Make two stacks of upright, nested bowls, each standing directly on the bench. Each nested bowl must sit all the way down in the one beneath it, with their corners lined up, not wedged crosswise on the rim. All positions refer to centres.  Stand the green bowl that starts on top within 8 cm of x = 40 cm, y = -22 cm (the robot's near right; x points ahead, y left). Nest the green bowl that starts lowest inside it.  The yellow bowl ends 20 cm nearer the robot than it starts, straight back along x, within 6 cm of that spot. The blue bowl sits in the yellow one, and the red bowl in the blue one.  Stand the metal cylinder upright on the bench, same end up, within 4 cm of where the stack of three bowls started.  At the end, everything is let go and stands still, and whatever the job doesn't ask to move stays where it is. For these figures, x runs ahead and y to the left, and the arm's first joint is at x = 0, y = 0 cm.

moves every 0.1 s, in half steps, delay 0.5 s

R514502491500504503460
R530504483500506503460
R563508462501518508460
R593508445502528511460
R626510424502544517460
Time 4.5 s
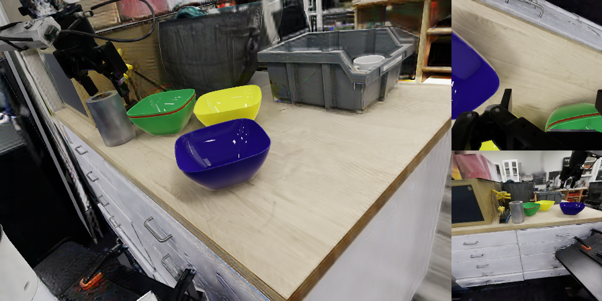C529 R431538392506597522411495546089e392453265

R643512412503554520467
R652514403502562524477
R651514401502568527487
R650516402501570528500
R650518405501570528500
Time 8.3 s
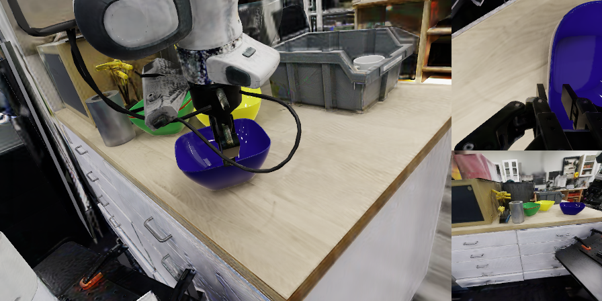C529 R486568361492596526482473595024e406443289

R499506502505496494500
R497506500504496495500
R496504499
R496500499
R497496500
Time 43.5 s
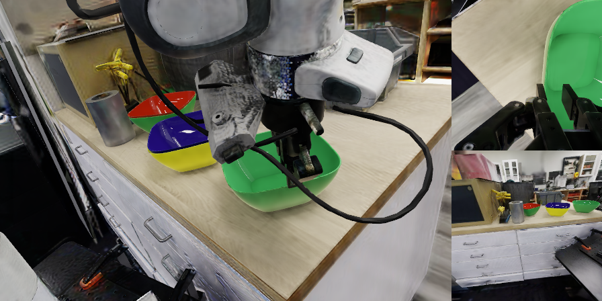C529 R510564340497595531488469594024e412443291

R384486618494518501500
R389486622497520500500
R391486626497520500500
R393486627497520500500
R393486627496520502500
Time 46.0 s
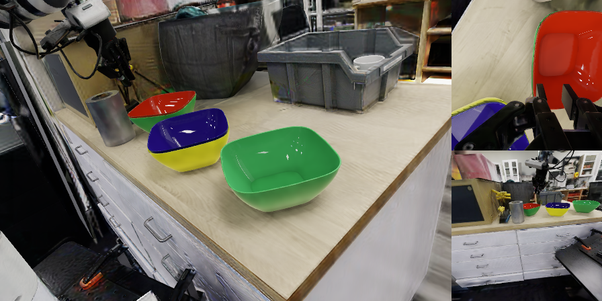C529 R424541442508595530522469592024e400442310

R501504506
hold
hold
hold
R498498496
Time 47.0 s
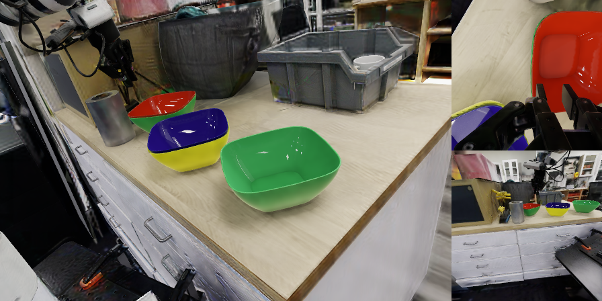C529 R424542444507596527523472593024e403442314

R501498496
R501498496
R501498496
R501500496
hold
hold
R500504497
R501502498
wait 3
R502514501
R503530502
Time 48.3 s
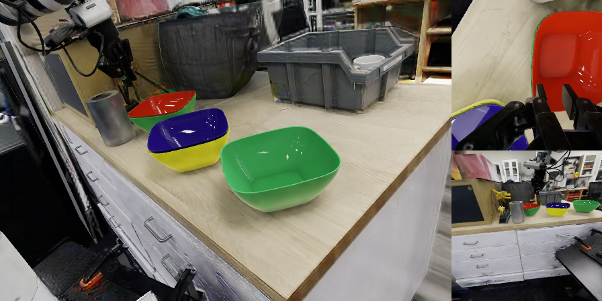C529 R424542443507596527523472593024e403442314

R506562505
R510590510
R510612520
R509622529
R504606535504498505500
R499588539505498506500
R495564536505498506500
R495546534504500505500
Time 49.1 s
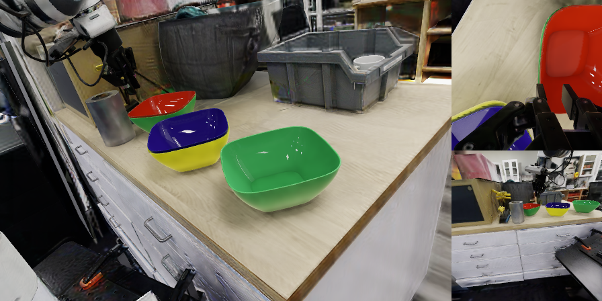C529 R425549441509596526523473593024e404443316

R496528529
R496514529
R494506528505498504500
R495502526505498504500
R494502525
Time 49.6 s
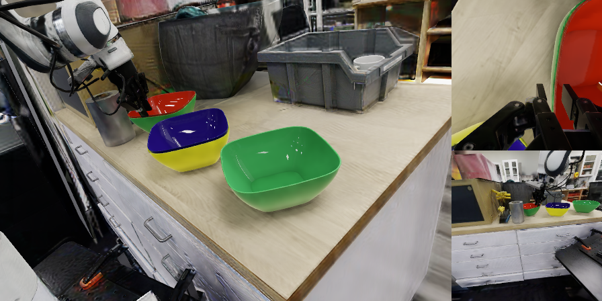C529 R427566443509596526523473593024e414445325

R495502524
R494504521
R496504515
R498504509
R499502504
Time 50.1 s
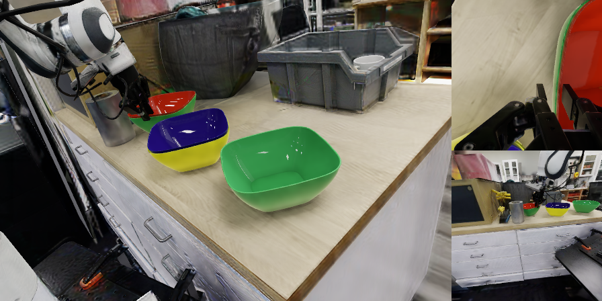C529 R427568444508596526524473593024e416445327

hold
hold
R501498496
R501498496
R501498496
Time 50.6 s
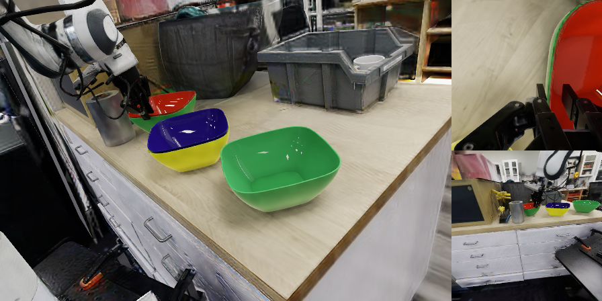C529 R426569447506596527523472593024e418446329

R501498496
R501498496
R501498496
R501498496
R501498496
R501498496
R501498496
R501498496
R501500496
R501500496
R500502497
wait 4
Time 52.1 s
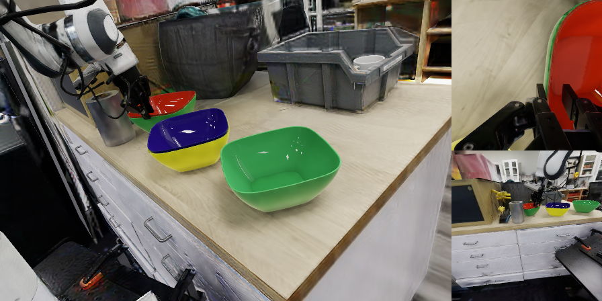C529 R427568447507596528523472593024e418446329

R500500500500500500476
R498500499500500500476
R500500500500500500478
R500500500500500500488
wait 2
R500482500
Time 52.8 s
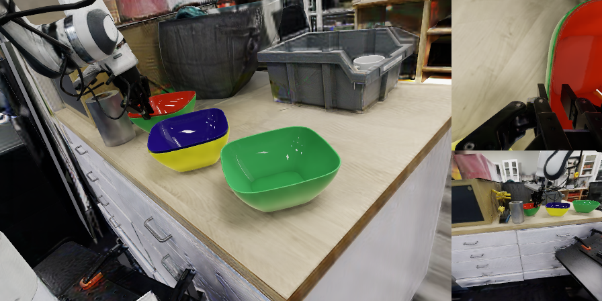C529 R427569447507596527523472593012e418446329

R500466500
R502426494
R504394488
R507368480
R510356477
R506378479
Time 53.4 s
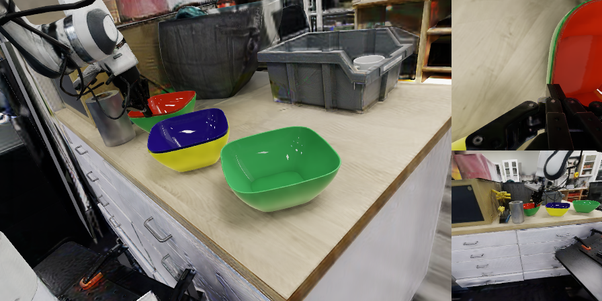C529 R427568447507596528524471593002e416446327

R503404482497494500498
R500444490497494500498
R497474498498494503498
R496492502496494505498
R495498504495494506498
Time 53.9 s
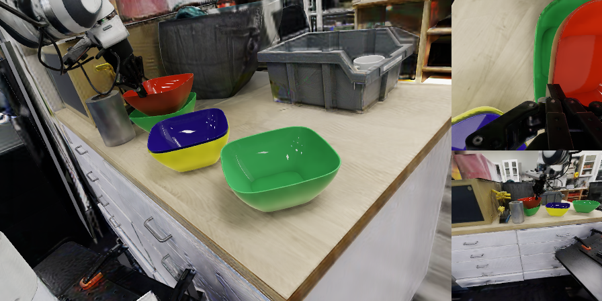C529 R429548444508596528526471592002e407443318

R495498504496492505498
R494498505498492506498
R494496508498494506498
R497496508
R498498509
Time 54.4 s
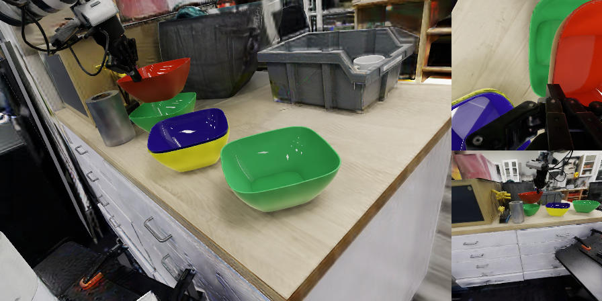C529 R430541442510595528526470592002e402442312

R500502507
R499504504
R500504503
hold
hold
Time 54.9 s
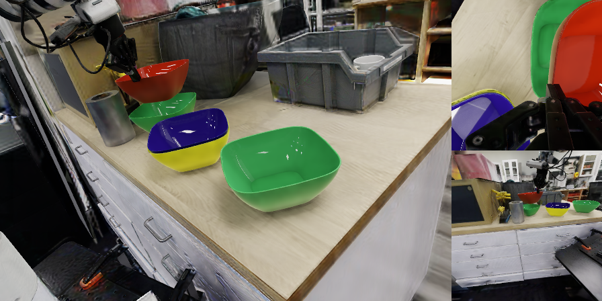C529 R429540442507596528524472593002e402442313

hold
hold
hold
R510500483
R521500468501498498498
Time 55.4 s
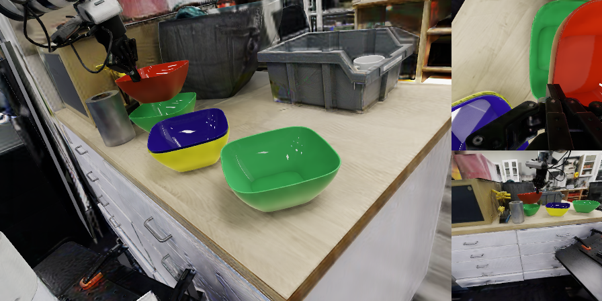C529 R429541443506596527523472593002e403442313

R541500431501490498498
R558500399501486496498
R576498362501478496498
R581496338502474494498
R583496325504468495498
R581496321505466494498
R578498321506466495498
R574500323505466496498
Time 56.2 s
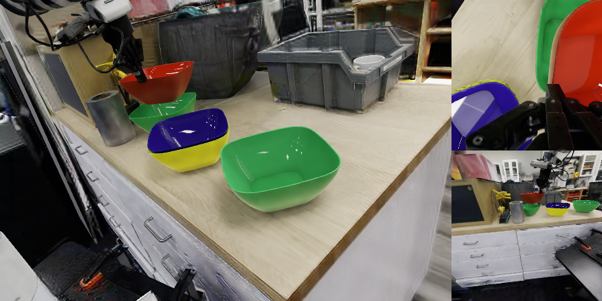C529 R437541435503596527518473595002e401442308

R563520338504470498498
R555540356504474498498
R533572395504484498498
R518596429501490498498
R507604460
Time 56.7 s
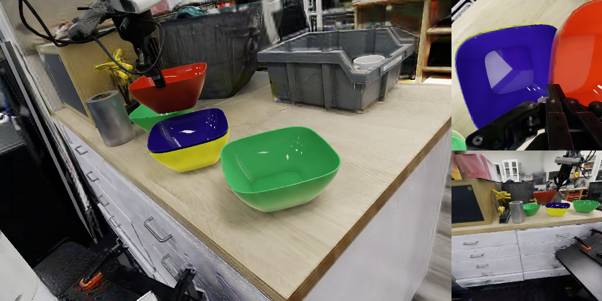C529 R456540405498596528497471596002e395444292

R502604481
R499592494
R500580497
R501564498
R501552498
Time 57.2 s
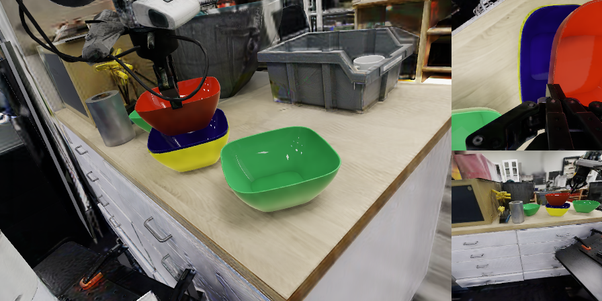C529 R464550387494595530487469594002e395445285

R502536497
R501524496
R501516496
R500512497
R498510496
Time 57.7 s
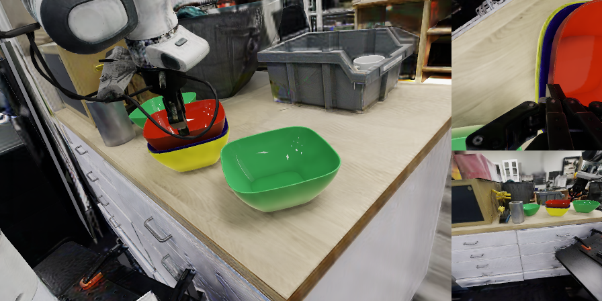C529 R464562386494595530487470594002e400443289

R498510496
R498510496
R498506496
R500502497
hold
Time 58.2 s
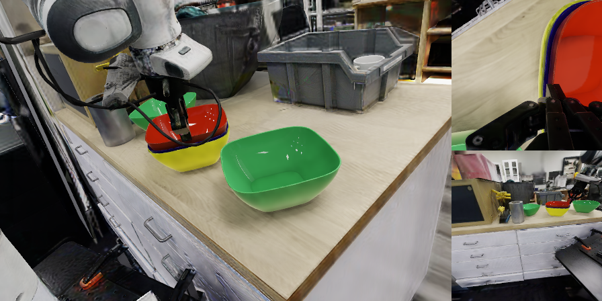C529 R464565386494595530487470594002e402443291

hold
hold
R500498500501500498522
R500498500501500498522
R499482494500502500522
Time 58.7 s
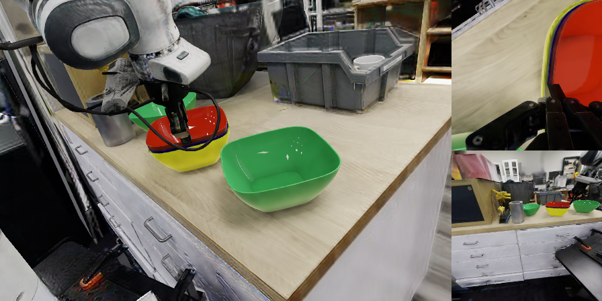C529 R464566386495595530487470594002e402443291

R498464489500504500518
R485434504497510500508
R469410515496516502500
R444414555494522501500
R426430589493526500500
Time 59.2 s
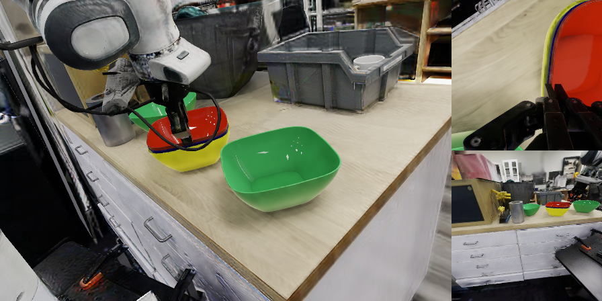C529 R464566386495595530486469594011e401443290

R412452614492530501500
R408470631490532503500
R408480641490532503500
R411486650490532503500
R416488657492532504500
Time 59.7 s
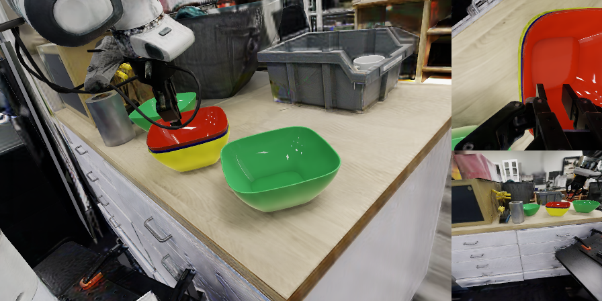C529 R459555392498594533492467594024e396444286

R421490660492532504500
R432490651494528505500
R438492643494524505500
R454496615495518506500
R466498592494514505500
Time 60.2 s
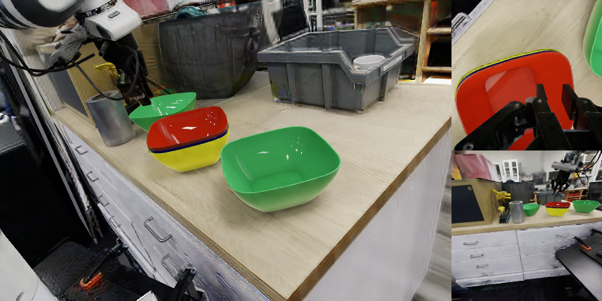C529 R438547417504595531509469595024e393444294

R484502558494512505500
R498504533493510502500
R502504517493508502500
R504502508494506501500
R502502504494506501500
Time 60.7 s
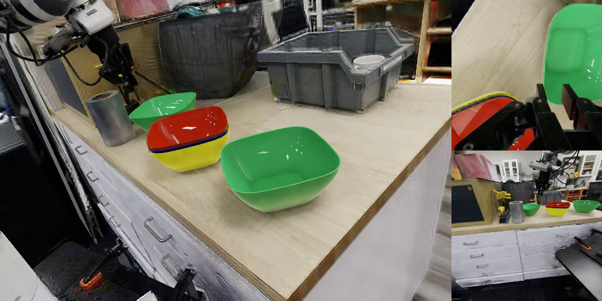C529 R426544438507595530519469593024e398442308

R503502502494506501500
R502502504494504501500
R502502504
R502502504
hold
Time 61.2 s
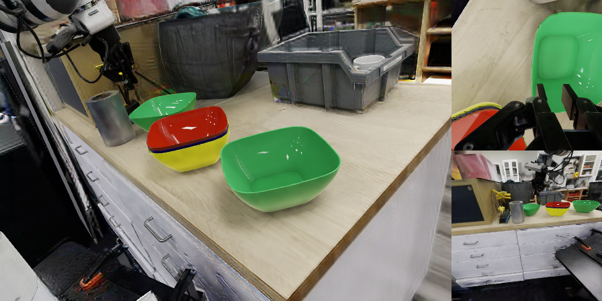C529 R424544443506595530521469593024e402442313

hold
hold
hold
hold
hold
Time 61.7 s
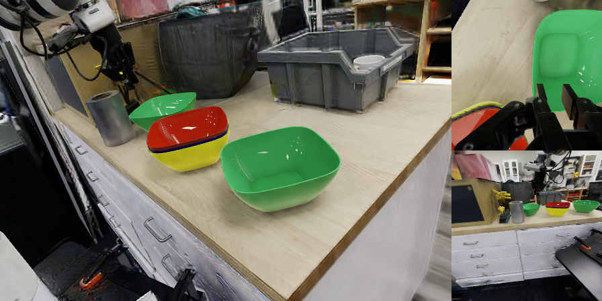C529 R425544444507596527524472593024e403442315

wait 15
R500516497
R501530498
R504562501
R507588508
R506610519
R506622529
R502608534504502505500
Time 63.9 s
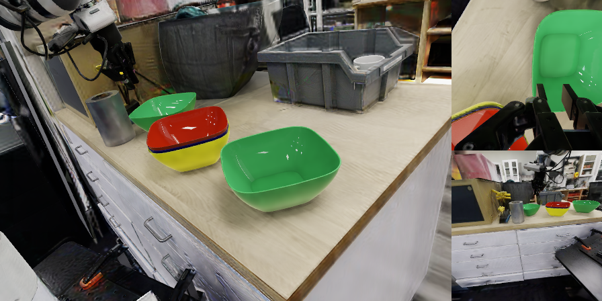C529 R425545443507596527523472593024e404443316

R500588537504502508500
R498564536506502509500
R498546536507502508500
R501526533505502506500
R497514530506502505500
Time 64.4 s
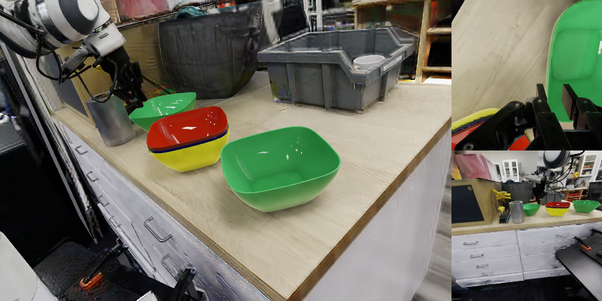C529 R427559442510596525522473594024e409443321

R494506528506502505500
R494504525505502504500
R493504522504502505500
R493504522504502505500
R494504521504502505500
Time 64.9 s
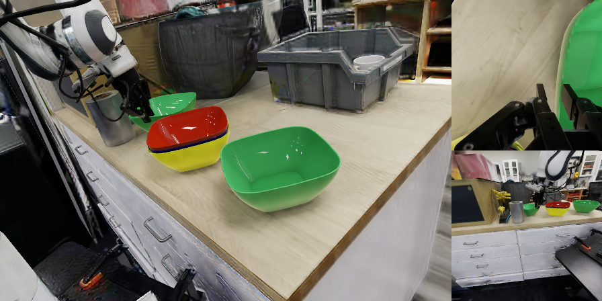C529 R427570444509596525522473594024e417446328

R496506515
R498504509
hold
hold
R500496497
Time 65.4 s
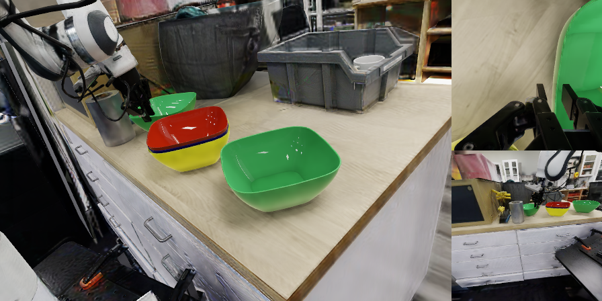C529 R427570446508596527523472593024e419446330

R500496497
R501496496
R501496496
R502498497
R502498497
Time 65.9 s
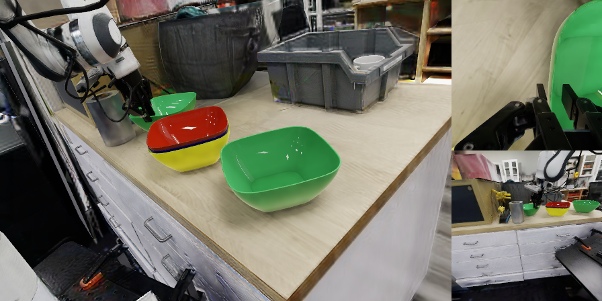C529 R426571448506596527524472593024e420447331

R502498497
R502498497
R501498496
R501498496
R501498496
R501500496
R499502494
R499502494
R499502494
R501502496
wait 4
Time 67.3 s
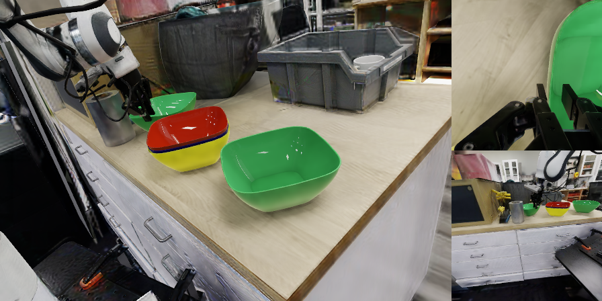C529 R427570447507596527524472593024e420447331

R500500500500500500476
R499500502500500500476
R500500500500500500479
R500500500500500500489
hold
R499500502
R500482500
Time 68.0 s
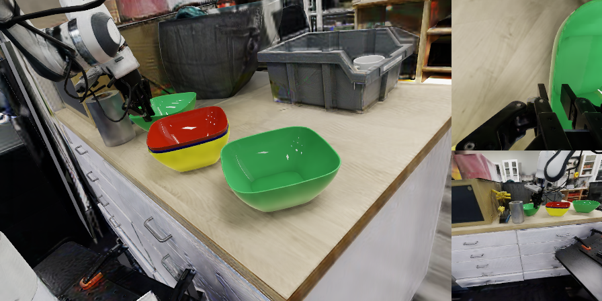C529 R427571447507596527524472593016e420447331

R500462500
R504418495
R506380489
R509352484
R513338480500494497498
R513364480500494497498
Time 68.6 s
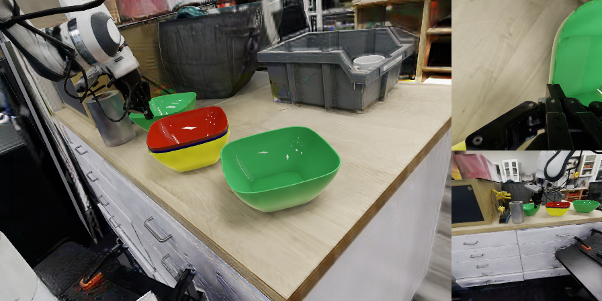C529 R427570447507596528525472593002e417446329

R510394483498494499498
R507440490497494500498
R501472498498492503498
R499492504499492504498
R497500508498492506498
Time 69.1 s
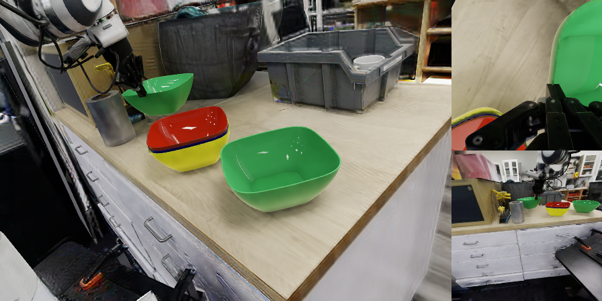C529 R428547445508596528526471592002e407443319

R497500508499494504498
R497500508499494504498
R497500508499494504498
R498500509
R501498508
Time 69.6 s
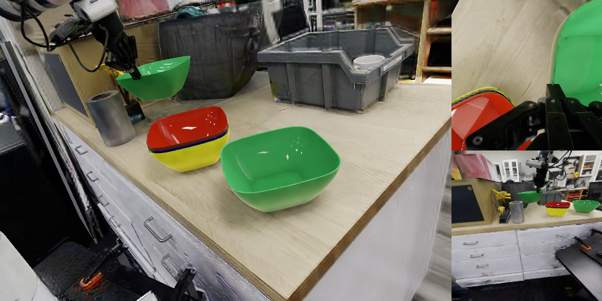C529 R430539442510596528526471592002e401442312

R501498508
R501500506
hold
hold
hold
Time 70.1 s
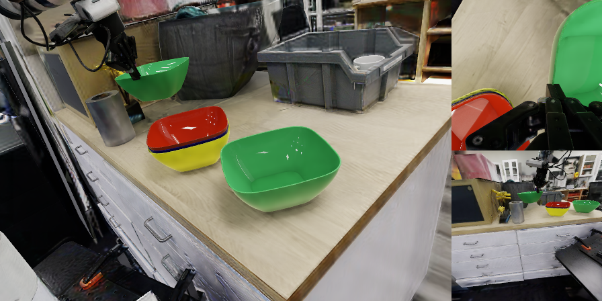C529 R429539443507596528524471593002e402442313

hold
hold
hold
R512498484
R523498470
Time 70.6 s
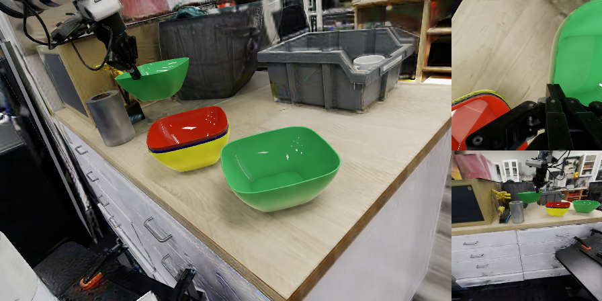C529 R429540444506596528524472593002e403442313

R548498436500496497498
R569498404500494497498
R591498368501492496498
R599498347501490496498
R600496335504488495498
R595498332504486495498
R593498332505484496498
R589500334505484496498
